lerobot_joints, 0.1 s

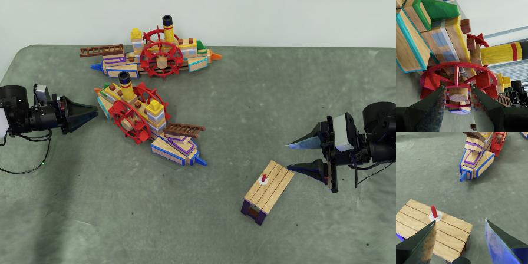R joints -9 100 72 -56 -61 -85, 350 -212 142, 17 85 -50, 98 -20 -1, 49. L joints 15 134 95 -24 79 -13, 509 263 93, 34 -93 -18, -17 -24 96, 24. Camera 5 -8 708, 58 0 -81, 1 -100 0
{"right_j1.pos": -9.3, "right_j2.pos": 99.9, "right_j3.pos": 71.6, "right_j4.pos": -55.7, "right_j5.pos": -60.8, "right_j6.pos": -85.5, "right_grip.pos": 56, "left_j1.pos": 15.0, "left_j2.pos": 134.0, "left_j3.pos": 95.4, "left_j4.pos": -23.8, "left_j5.pos": 79.2, "left_j6.pos": -12.5, "left_grip.pos": 28}

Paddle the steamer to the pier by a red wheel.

{"right_j1.pos": -9.4, "right_j2.pos": 99.9, "right_j3.pos": 71.8, "right_j4.pos": -56.8, "right_j5.pos": -62.1, "right_j6.pos": -86.7, "right_grip.pos": 57, "left_j1.pos": 14.9, "left_j2.pos": 134.4, "left_j3.pos": 95.8, "left_j4.pos": -25.0, "left_j5.pos": 79.4, "left_j6.pos": -11.6, "left_grip.pos": 27}
